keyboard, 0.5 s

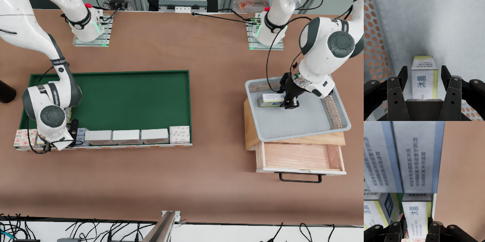R -601 945 227, -51 86 -1, 3 1 -100, 33. L 406 815 365, 0 100 0, 2 0 -100, 57. Camera 1071, 0 95 32, 100 0 0

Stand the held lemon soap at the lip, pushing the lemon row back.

R> d5 r41 s5 k1 e2 l1 z41 L> d1 r1 x42
